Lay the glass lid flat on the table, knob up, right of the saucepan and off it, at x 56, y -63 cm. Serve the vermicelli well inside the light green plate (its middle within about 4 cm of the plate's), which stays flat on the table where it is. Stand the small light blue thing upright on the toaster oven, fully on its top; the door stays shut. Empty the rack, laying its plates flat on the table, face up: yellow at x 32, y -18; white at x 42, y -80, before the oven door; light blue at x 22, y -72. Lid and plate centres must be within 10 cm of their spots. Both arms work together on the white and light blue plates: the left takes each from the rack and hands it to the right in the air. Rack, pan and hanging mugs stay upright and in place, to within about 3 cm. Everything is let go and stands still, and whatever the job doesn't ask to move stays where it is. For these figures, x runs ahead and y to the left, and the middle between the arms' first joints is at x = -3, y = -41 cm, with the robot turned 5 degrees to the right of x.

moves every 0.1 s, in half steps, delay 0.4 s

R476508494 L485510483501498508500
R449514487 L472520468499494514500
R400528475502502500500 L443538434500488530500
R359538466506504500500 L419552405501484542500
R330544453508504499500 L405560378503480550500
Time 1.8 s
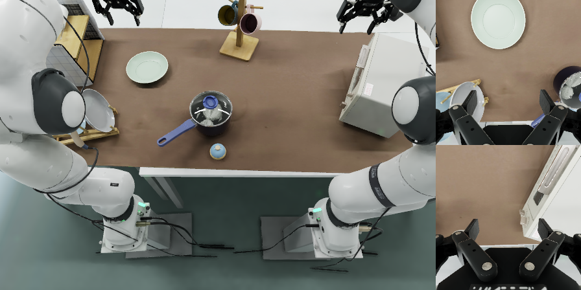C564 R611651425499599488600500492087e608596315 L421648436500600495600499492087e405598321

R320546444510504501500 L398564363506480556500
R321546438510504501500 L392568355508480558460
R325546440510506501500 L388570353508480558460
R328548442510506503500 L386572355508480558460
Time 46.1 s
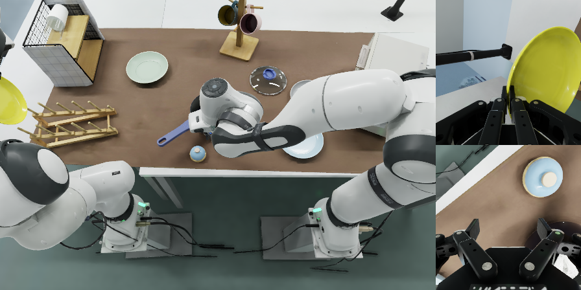C564 R496717356500600500421500561086e590597307 L308651377435574486573567516006e406601278

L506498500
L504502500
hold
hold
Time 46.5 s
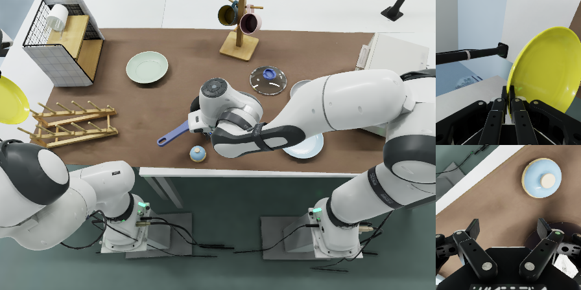C564 R496717356500600500421500561086e590597307 L310650376437576486575564515006e406601278

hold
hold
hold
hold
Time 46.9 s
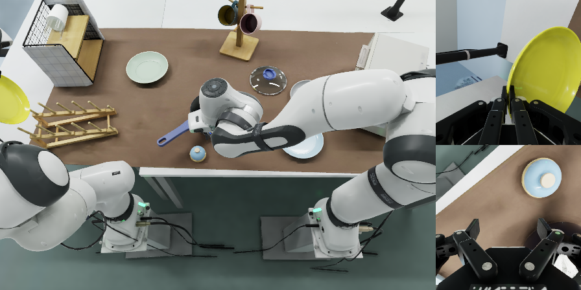C564 R496717356500600500421500561086e590597307 L310650376437577487575564515006e406601278

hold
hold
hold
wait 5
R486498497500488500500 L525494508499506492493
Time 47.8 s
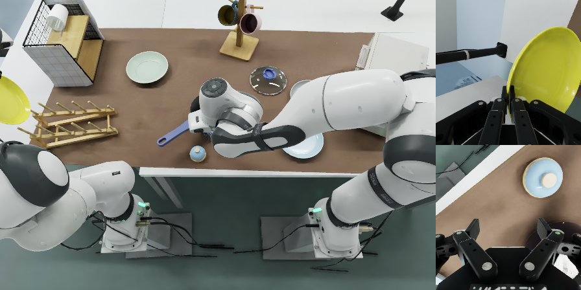C564 R496717356500600500421500561086e590597307 L310650376437577486575564515006e406601277

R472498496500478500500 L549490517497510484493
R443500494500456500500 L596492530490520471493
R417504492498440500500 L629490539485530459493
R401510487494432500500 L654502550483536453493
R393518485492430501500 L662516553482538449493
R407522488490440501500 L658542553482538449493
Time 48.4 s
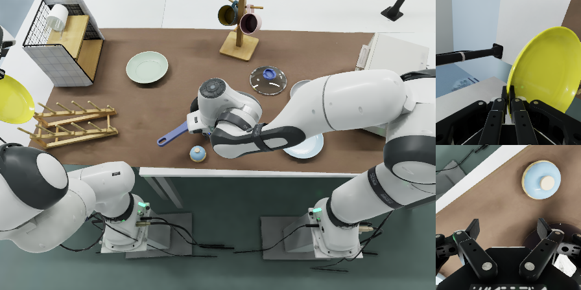C564 R495715356501600502416499555086e589597308 L316651378442581488580559512006e405602276

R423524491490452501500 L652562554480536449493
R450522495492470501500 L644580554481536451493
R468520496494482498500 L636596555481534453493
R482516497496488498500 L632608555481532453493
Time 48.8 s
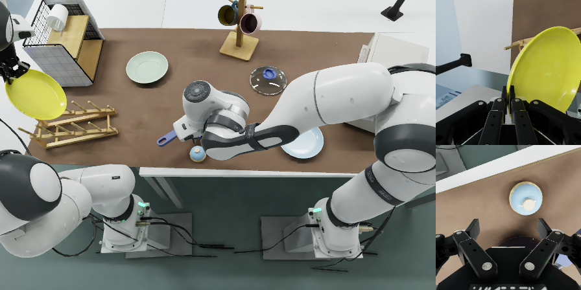C564 R483714354500600504403499526086e585599314 L341654384463592492593537492006e402602276

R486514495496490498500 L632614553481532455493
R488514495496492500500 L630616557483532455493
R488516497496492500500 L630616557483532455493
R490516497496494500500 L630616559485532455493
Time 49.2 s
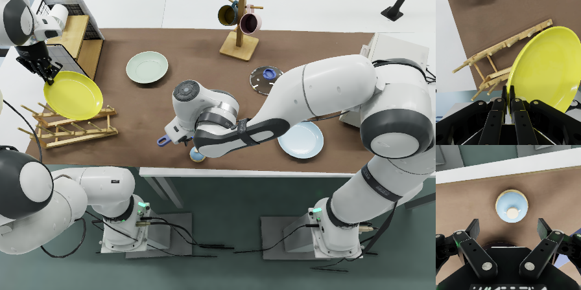C564 R478715354500600502401500516086e582601320 L365666390485598489596512473006e398600280

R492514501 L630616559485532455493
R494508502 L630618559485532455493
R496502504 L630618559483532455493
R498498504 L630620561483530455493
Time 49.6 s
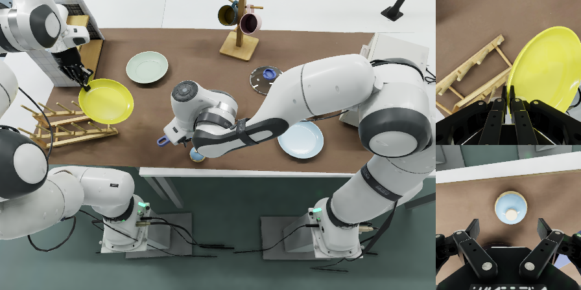C564 R477716353500600501401500513086e582602321 L387682396506598482589487457006e395598291

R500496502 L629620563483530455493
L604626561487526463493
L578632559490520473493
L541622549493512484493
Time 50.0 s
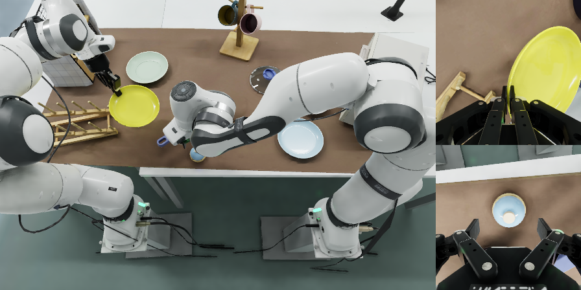C564 R476717354500600499401500512086e581603323 L408698401525593472575463445006e396597307

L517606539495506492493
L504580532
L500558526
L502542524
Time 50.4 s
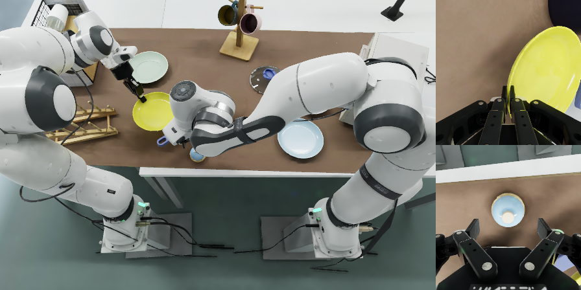C564 R476717354500600499401500512086e581603323 L423716405536586463561448439006e401598324

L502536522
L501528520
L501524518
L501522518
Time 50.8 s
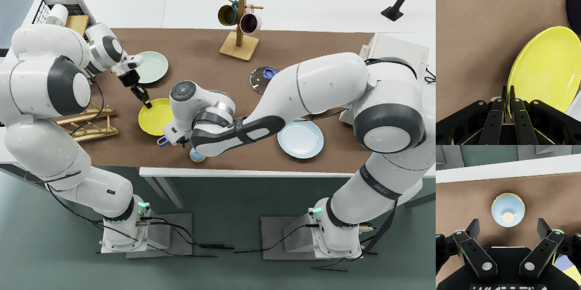C564 R476717354500600499401500512086e581603323 L424725407536585462559447439006e404601333

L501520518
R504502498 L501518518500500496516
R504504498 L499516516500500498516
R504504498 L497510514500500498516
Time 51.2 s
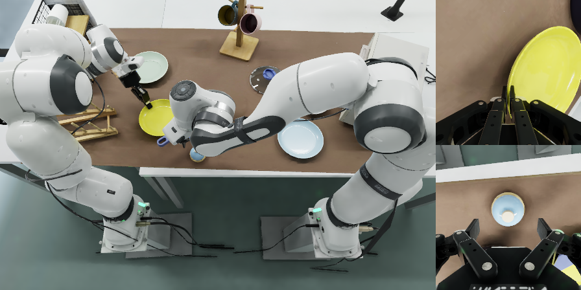C564 R476717354500600500401500512086e581603323 L424726407536585462559447439006e404601334

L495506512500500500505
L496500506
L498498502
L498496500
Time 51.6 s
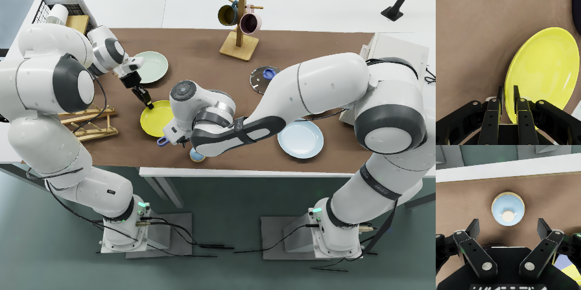C564 R476717354500600500401500512086e581603322 L424728409537585462559447439022e405602336

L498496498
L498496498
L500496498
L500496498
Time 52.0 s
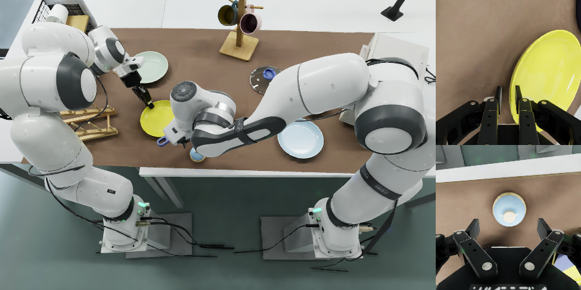C564 R476717354500600500401500512086e581603322 L424729410537585462559447439022e405603337

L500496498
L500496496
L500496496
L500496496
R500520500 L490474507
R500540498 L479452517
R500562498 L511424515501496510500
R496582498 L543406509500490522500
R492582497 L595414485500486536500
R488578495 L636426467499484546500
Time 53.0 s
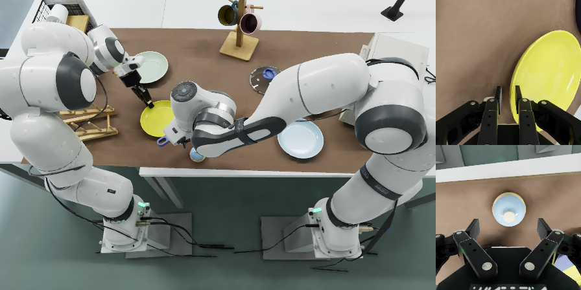C564 R477718354500600500401500512086e581603323 L423727411538585462559447439022e405602336

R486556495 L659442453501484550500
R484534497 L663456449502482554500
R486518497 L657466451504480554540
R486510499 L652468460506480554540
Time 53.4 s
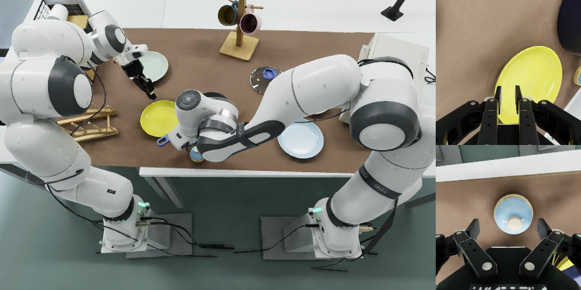C564 R478727354500600501401500512086e579604325 L434714412532588464567453443022e405600330

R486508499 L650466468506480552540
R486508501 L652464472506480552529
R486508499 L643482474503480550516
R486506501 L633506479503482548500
